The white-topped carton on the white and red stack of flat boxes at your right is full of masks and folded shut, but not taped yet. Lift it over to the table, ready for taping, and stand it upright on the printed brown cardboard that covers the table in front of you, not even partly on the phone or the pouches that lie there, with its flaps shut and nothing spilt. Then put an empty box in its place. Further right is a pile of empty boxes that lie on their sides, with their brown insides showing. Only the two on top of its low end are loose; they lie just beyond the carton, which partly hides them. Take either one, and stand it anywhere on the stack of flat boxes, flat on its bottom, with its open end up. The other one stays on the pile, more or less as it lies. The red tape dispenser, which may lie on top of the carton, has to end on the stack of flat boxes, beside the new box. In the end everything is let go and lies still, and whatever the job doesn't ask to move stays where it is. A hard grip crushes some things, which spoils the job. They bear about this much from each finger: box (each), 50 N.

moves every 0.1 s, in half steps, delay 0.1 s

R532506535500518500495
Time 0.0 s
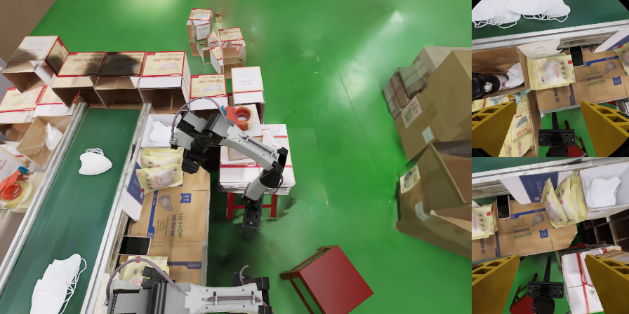C559 R457707372453588506515501599094 L434706255450586510518499598094

R564510570502536501495
R591512594503550503492
R600504596506552507494
R597504594506550507492
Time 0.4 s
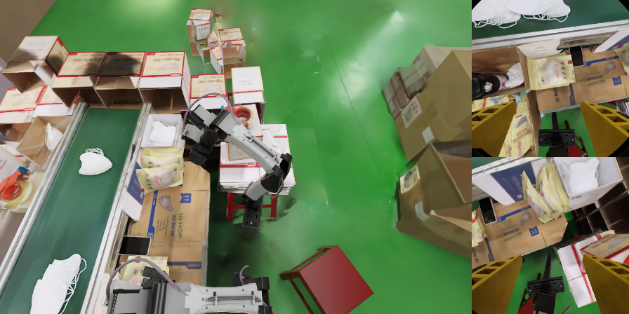C559 R470709386457588518541501591084 L434706255450586510518499598094

R593508593506548507495
R589510592505548505493
R589510592505546505495
R590510592505546505492
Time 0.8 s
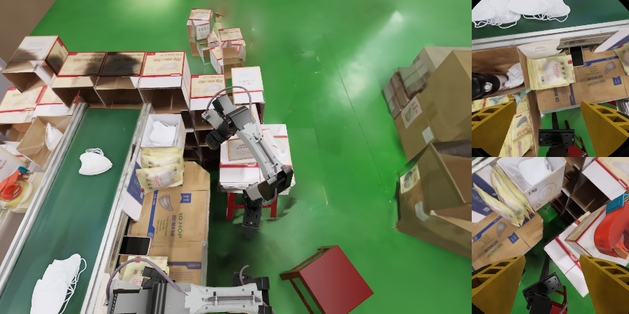C559 R487711404464587534568499573075 L434706255450586510518499598094

R590512592503548505494
R589518594501548504492
R590520596499548504495
R590520596499550504492
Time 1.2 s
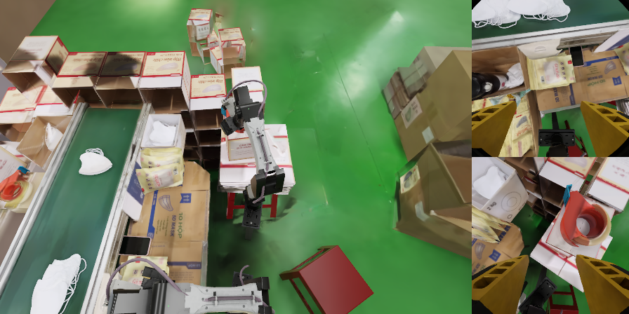C559 R505714423476585546588498548064 L434706255450586510518499598094

R591518596502554506495
R594512597503556505492
R599506600505560505494
R570496568505544503500
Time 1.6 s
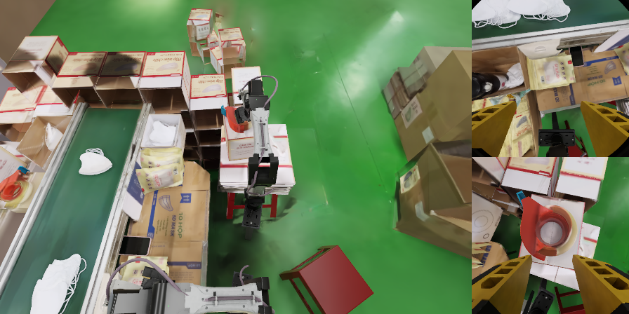C559 R518719437486585550597500526055 L434706255450586510518499598094

R538486535505526503500
R516478512507514502500
R511474510509510502500
R508478508507508502500
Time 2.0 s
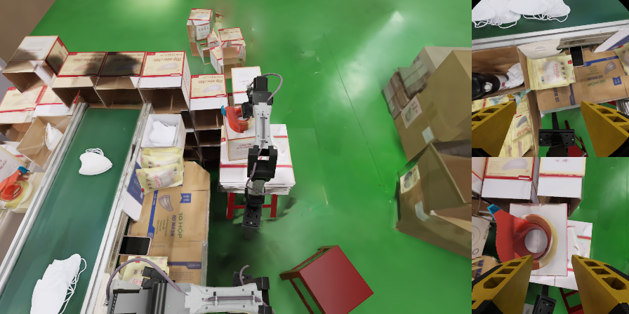C559 R522720441491586551599501517055 L434706255450586510518499598094

R508478508506506500500
R506480507506506500500
R505490503
R502496501
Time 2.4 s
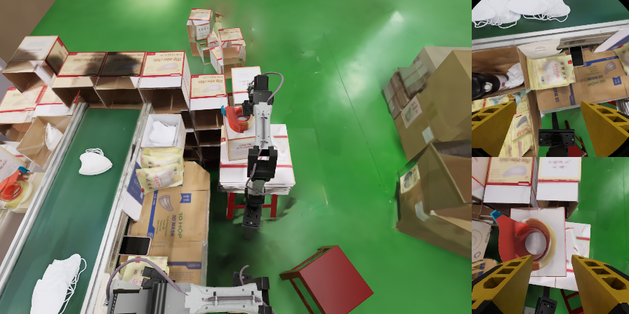C559 R522718442492584553599501514055 L434706255450586510518499598094

R502496501
hold
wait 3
R498526515487498497500
R495548528474498496500
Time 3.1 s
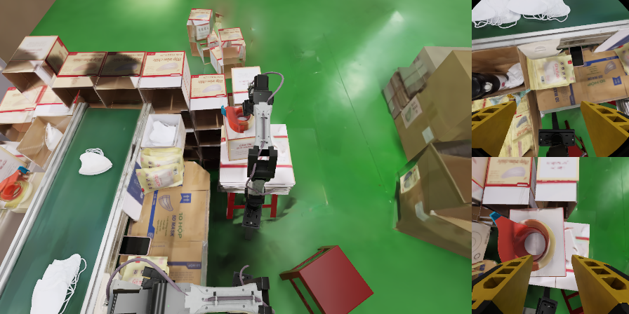C559 R523717442492584553599501513055 L434706255450586510518499598094

R493556527472498497500
R493564520474498496500
R491552513482498496500
R487544512485498498500
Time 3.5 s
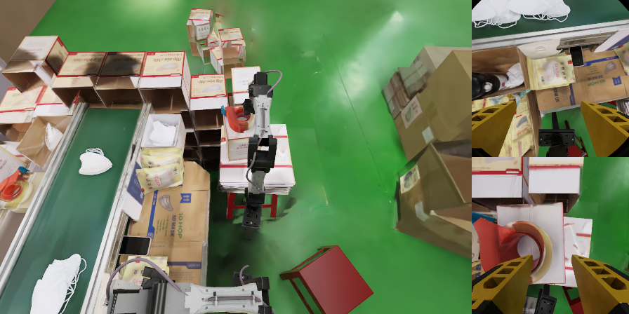C559 R524726447494591542599501512055 L434706255450586510518499598094

R486538508487498499500
R487536506489498499500
R488532503494496500500
R488532501494496500500
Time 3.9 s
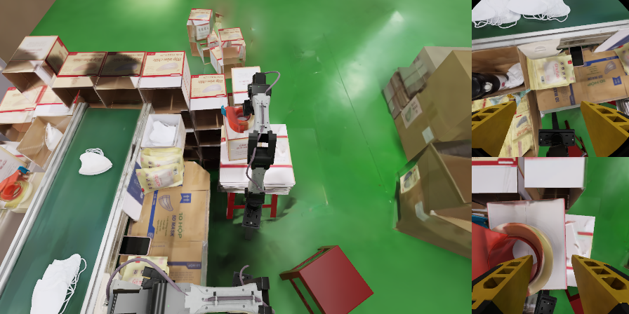C559 R524729449495592540599500512055 L434706255450586510518499598094

R487540497490496501500
R488548493487496499500
R488554493487496499500
R487554491485496500500
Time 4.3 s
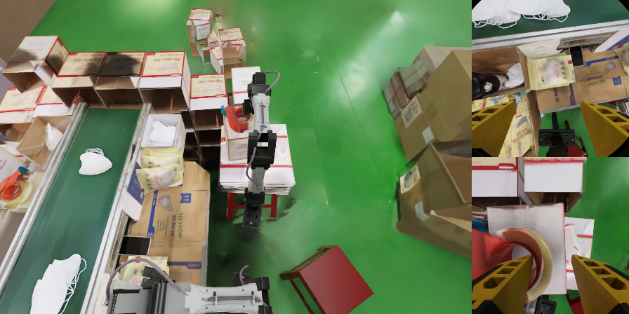C559 R524730450495591541599500512055 L434706255450586510518499598094

R487550489485496500500
R489542489487496499500
R489538489489496499500
R489536489489496499500
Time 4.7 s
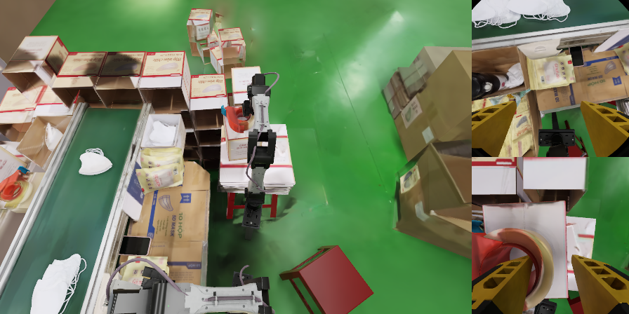C559 R523732450495592540599500512055 L434706255450586510518499598094

R489534489489496499500
R489532489490496501500
R491526490492498500500
R494516493494498500500
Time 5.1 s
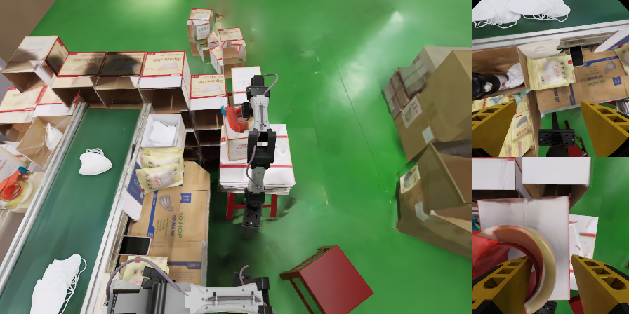C559 R523735449495593537599500513055 L434706255450586510518499598094

R495508497
hold
hold
hold
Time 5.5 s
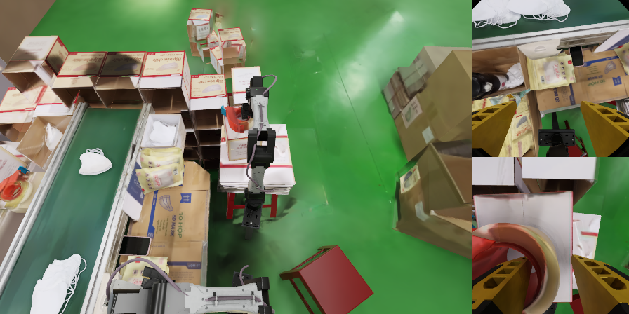C559 R522736449495593536599500513055 L434706255450586510518499598094

R500500500500500500494
R500500500500500500494
R499500498498500501488
R500500500500500500488
R500500500500500500488
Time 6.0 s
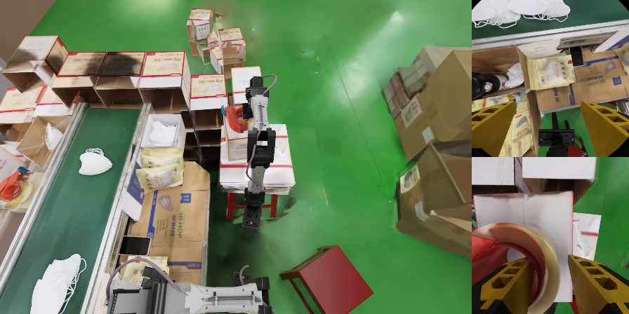C559 R521736449495593535599500514039 L434706255450586510518499598094

R504500501500502500488
R506500500500502500488
R504500501500502500488
R504500501500500500488
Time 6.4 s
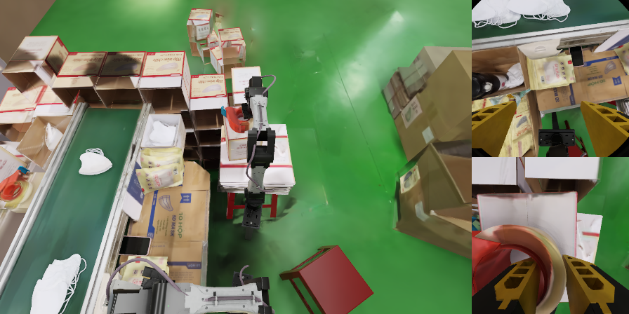C559 R521736449494593535599501514028 L434706255450586510518499598094

R504500501500500500494
R504500501500500500494
R504500501500500500494
R504500501500500500504
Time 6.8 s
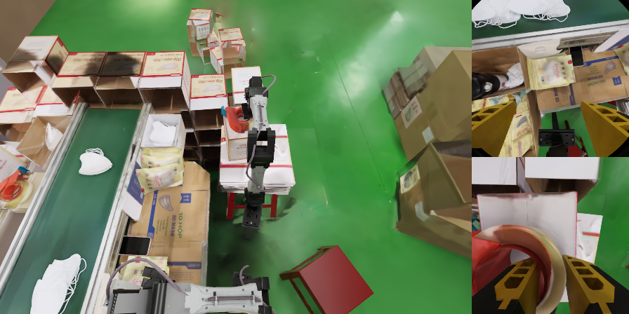C559 R521736449494593535599501514028 L434706255450586510518499598094

hold
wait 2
R510486497 L508506529505502497494
R515470496500502500500 L517510558511504493494
R524456496 L523514581516504490500
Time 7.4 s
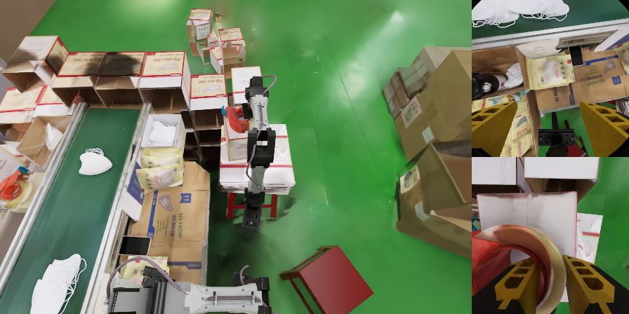C559 R522736448494594533599501514028 L435707259452587512520498598088

R517458502506504498500 L521506556513498493500
R520454507510506499500 L523504556514496492494
R528452505513510501500 L525506564516496492494
R538448502513514503500 L529510579518498489500
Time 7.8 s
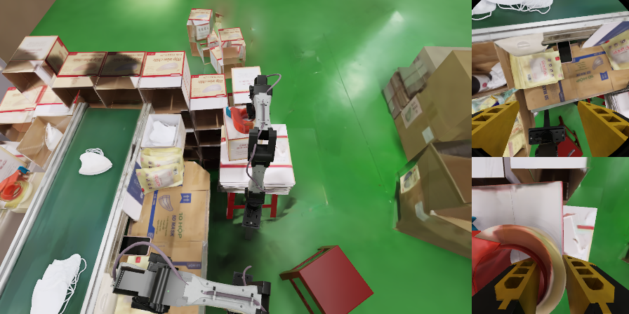C559 R528735446498595530600500509028 L438709270457589519523490597083

R526452504513510503500 L523504556514496492500
R529454501513512501500 L521502556515496494494
R539456498515518500500 L524506566516496492494
R554456494515524500500 L526508582520500491500
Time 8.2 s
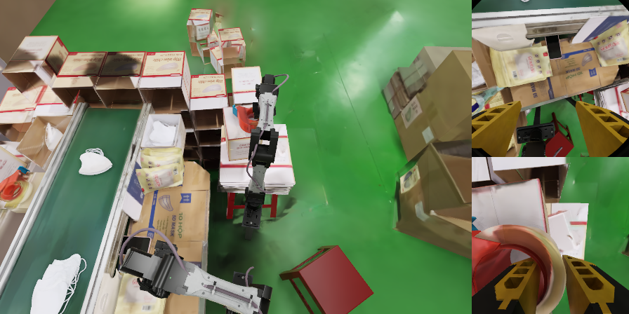C559 R536734445500596529600500501028 L442711281463590525524483596077

R539456498515518502500 L517502558517496493500
R540456496515520502500 L518504559516496492494
R545456492515524502500 L519506573518498489494
R559458489517528502500 L523512589522500488500
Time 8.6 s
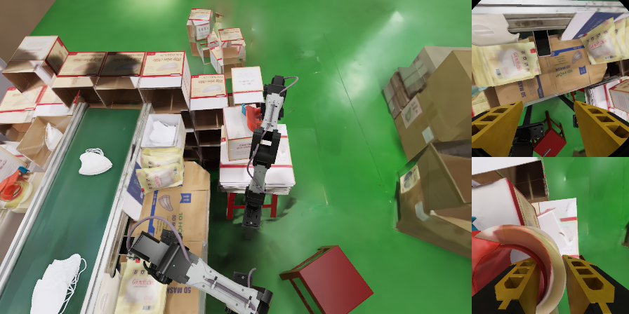C559 R546734442504596529599499489028 L445712291466589531524476594072

R540458494516522500500 L517512564517498487500
R540460494516522500500 L521512563517498485494
R544460495516524500500 L521510573517500487494
R560462490516528500500 L526514590521502484495
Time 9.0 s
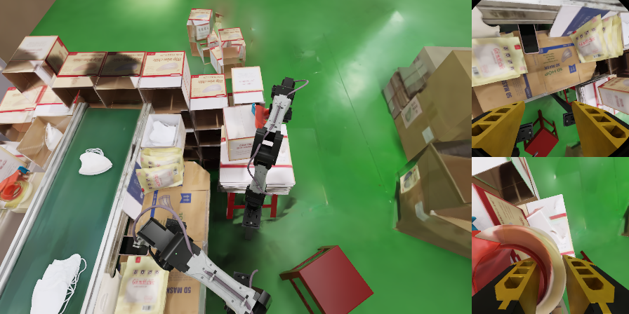C559 R556734440508596528597499476028 L448714302470587538524468592066

R541462498516522498500 L521512565515500486500
R534472503516518498500 L521512565515500486493
R533484506516518498500 L524510574517500487494
R539494500514520498500 L528514590521502484500
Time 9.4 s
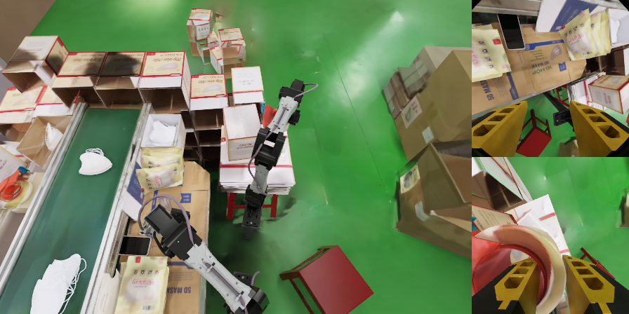C559 R565733438513595529594498465028 L451716313474586545524461589059

R524498496509516502500 L523514562514502484500
R512514497507512502500 L525514562514500482494
R507528504509510502500 L525512572516502483494
R508542500507510502500 L532514589518504483500
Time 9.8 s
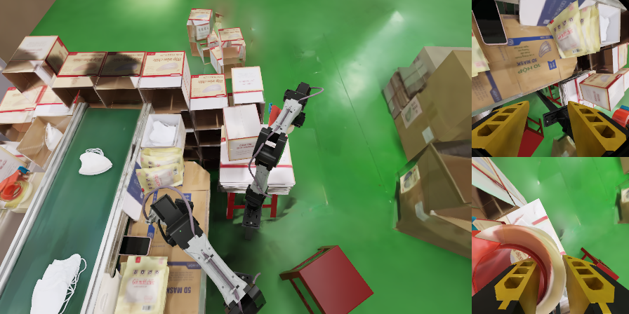C559 R571740437516594529590498457028 L454718326480583553523452584053

R502524499507508502500 L525516564512502484500
R497528503508506500500 L527516563512502484494
R492542508510504499500 L527512571516502483494
R488558503509502502500 L533514586518506483500
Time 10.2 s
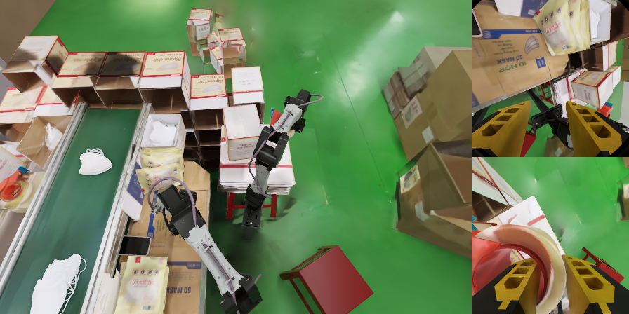C559 R572748437516594529589498455028 L456720335484580558522445581048

R486532502507502502500 L527516561510504483500
R487530506508502500500 L528516561510504483494
R491540513510502499500 L528512573514504484494
R487560507508502500500 L534510588518506483500
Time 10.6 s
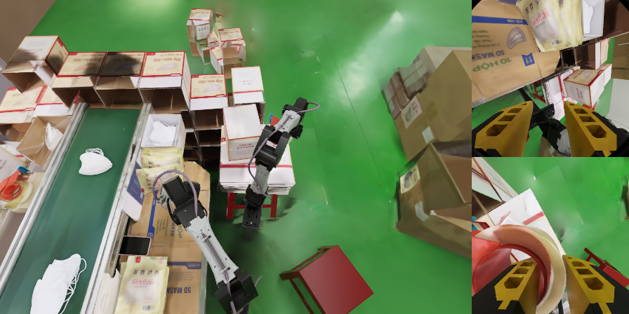C559 R572760436517594530589498455028 L460723348490576564521438576042

R485542506505500503500 L529512563512504484500
R485542506 L529510563512504484494
R487544512507500502500 L529506571515504486494
R487556512509500502500 L535512586516506483500
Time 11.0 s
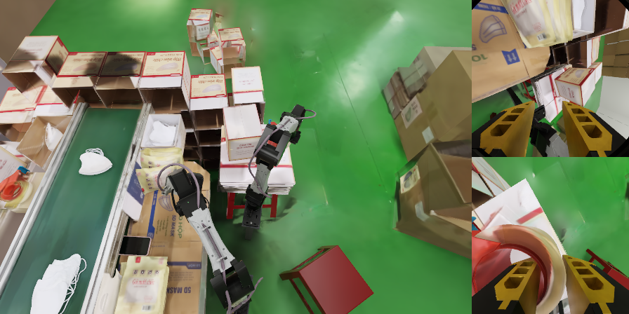C559 R572768436517594530589498455028 L463724357494572569519433572036

R483542507 L529512563510506485500
R483536507 L527504563512506484494
R489532513506500500500 L526494574519506485494
R490536515506500500500 L529494587521506484495
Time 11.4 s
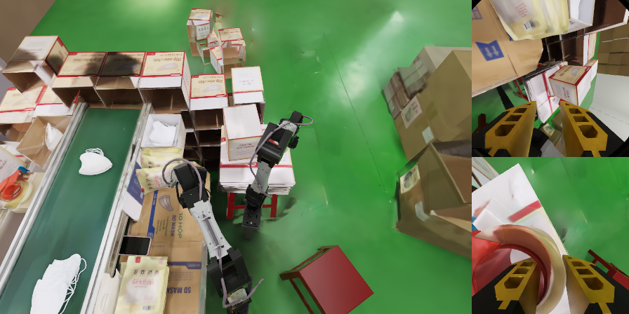C559 R571778435517594530589498455028 L466729369501568574515427567030

R486530510 L529492569515506486500
R484518510 L526488559513506488493
R488506516509500502500 L521478556516504492494
R490502517509500502500 L519476557516506492500
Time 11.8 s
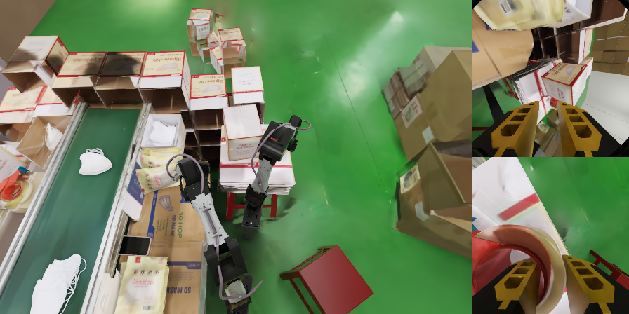C559 R571784435516594529589498455028 L469731377505564577512423563023

R487504514507500502500 L519482549513506493500
R487502514507500502500 L518484543513506493500
R487500514506500500500 L516480537511504495500
R490498515506500500500 L515478535511504495500
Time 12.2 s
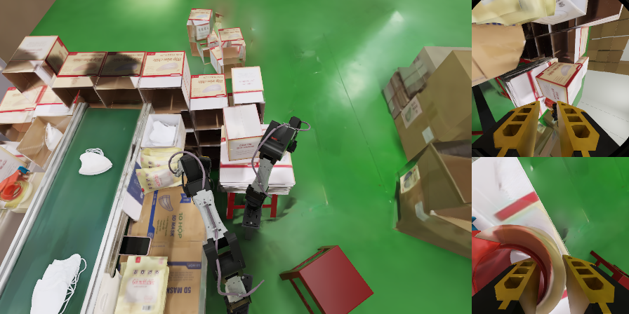C559 R571786434516594529589498455028 L470732382507562578511422561023

R490498515506500500500 L514478536511504495500
R490498515509500502500 L513480534511506495500
R488500516507500502500 L513482534511506495500
R488498516507500502500 L513480527509506496500
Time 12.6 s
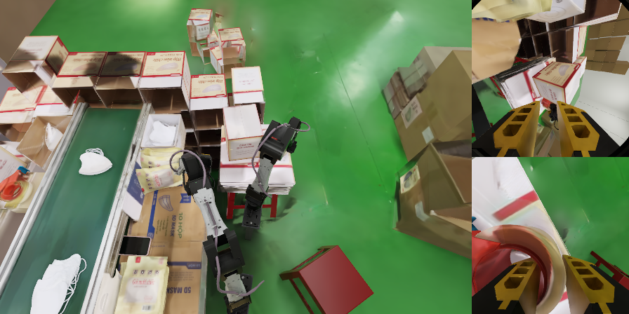C559 R571786434516594529589498455028 L471733384508560579510420560023

R488498516507500502500 L512476524508506498500
R488498516507500502500 L511474520508504498500
R488496516507500502500 L511476518508504498500
R490496515506500500500 L510480516508504498500
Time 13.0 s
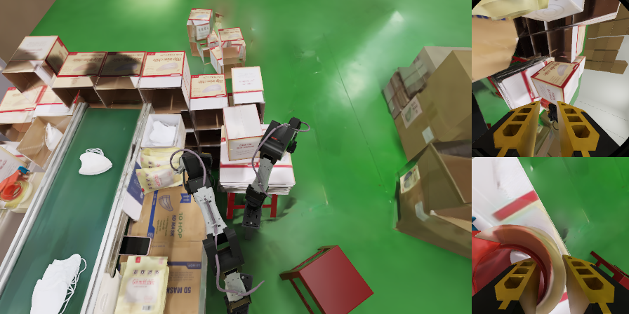C559 R571786434516594529589498455028 L471732385508560580509420559023

R490496515506500500500 L510480514508504498500
R493496512506502500500 L507482513506504498500
R493496512 L504488509
R493496512 L503494505
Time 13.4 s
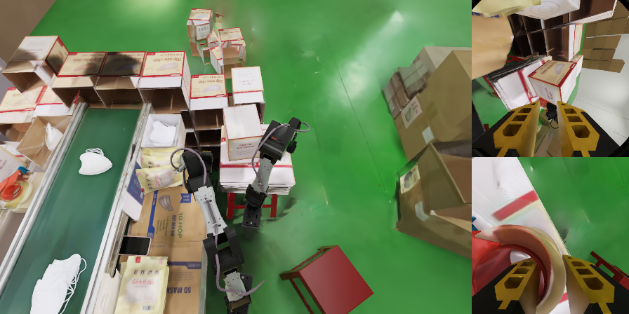C559 R571786434517594529589498455028 L472730387510557581510418557023

R493496512
R493496512
R493496512
R493496512
R493496512
R493496512
R493496512
R493496512504502501524 L504504514502500499500
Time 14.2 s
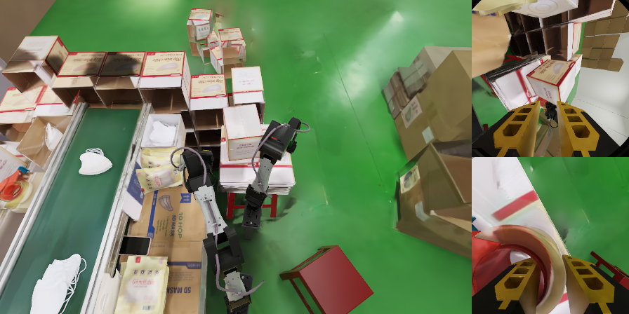C559 R571786435517594530589498454032 L473730388511557581509418556023

R493496512504502501524 L508506529505502497500
R491490506502500501514 L511508541507502496500
R492486502 L513510542507502494500
R494464500 L513506540506502492494
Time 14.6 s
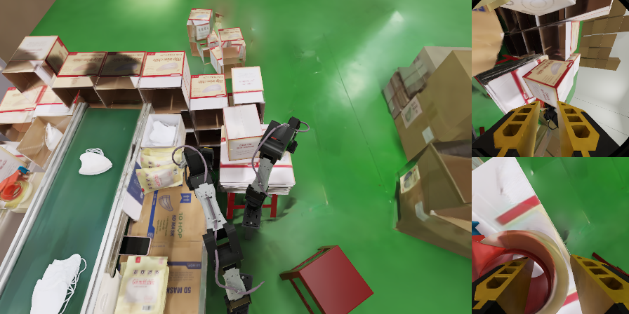C559 R570786436517594531588499453051 L474732393512554583509416554023

R494440500 L513502540508502492494
R498404509506498500500 L513502540508502492495
R505372526514500498500 L515504542508502492500
R498374540521504509495 L515506542508502492500
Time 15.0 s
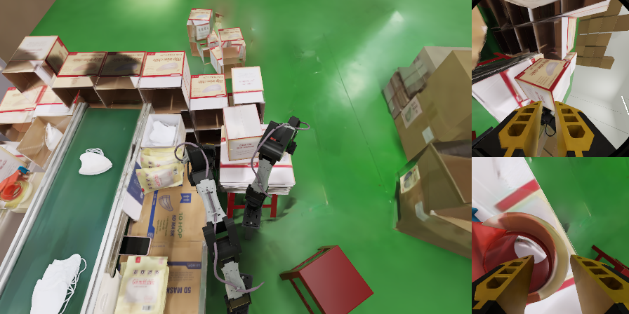C559 R568780432513596525588500453051 L476732401515550585507413549016

R489394544523508523495 L515506542508502492500
R473420548521512542489 L513506540508502492500
R464436553523516554492 L513506540508502492500
R463446555523520562488 L513506542506504492494
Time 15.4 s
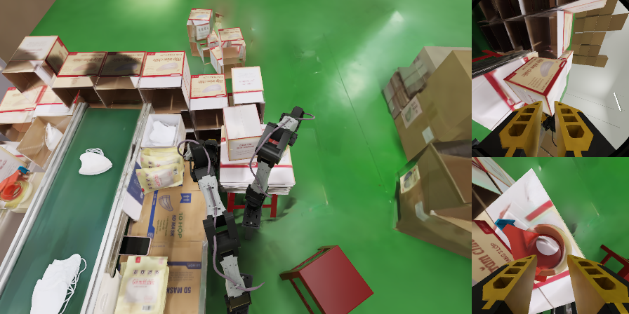C559 R565767439499595532584518449039 L478734408518545588504411545016

R457460551520520569492 L513506542506504492494
R453462550521520573488 L515506542508502492500
R452456554521520573492 L515506540508502492500
R452450554522520575488 L515508540506502492500
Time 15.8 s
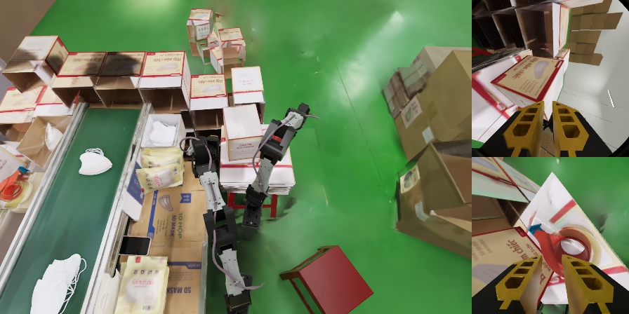C559 R558765445472587540566548442023 L480735415520540589502409540010

R452448552520520575491 L513508542506502492500
R453446550520522575489 L513508542508502492500
R456444551520522575493 L513508542508502492500
R455448549519520572494 L513508542506504492495
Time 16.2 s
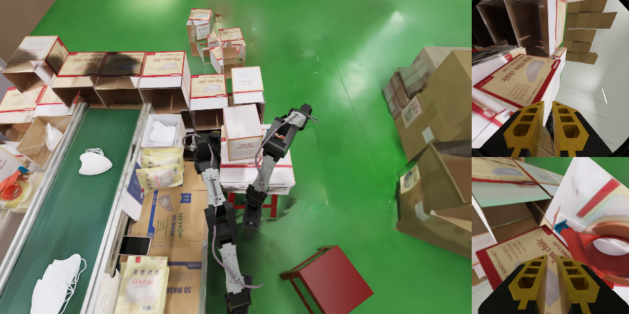C559 R552760454450570552538571441007 L482736423523535591499407536010

R451458542514516569495 L513508542506504492495
R442484530505510557500 L513508540508504492495
R434504524498506546500 L513510540506502492500
R445506510494502533500 L509510527504502493500
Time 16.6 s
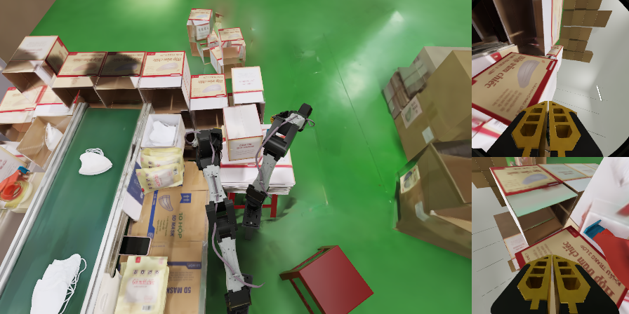C559 R547757462441551563515584447000 L484737430525529592496405531000

R464502497492500523500 L506506513
R485498491495500514500 L502502501
R492498494498498509500 L498496501500500500504
R494498493500498506500
